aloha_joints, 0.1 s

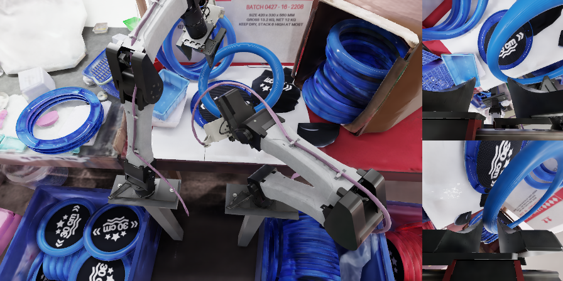R joints 44 42 33 -43 29 -81, 221 -133 165, 72 2 -69, 62 42 66, 34. L joints -21 115 129 -84 3 4, 375 39 248, 30 -18 -94, -44 -90 3, 79. Camera -260 -72 762, 53 8 -84, 10 -100 -3
[-0.367, 2.007, 2.256, -1.472, 0.058, 0.076, 0.91, 0.766, 0.739, 0.580, -0.752, 0.502, -1.420, 0.39]

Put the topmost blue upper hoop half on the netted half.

[-0.369, 2.006, 2.236, -1.454, 0.061, 0.072, 0.90, 0.766, 0.739, 0.578, -0.750, 0.502, -1.421, 0.00]
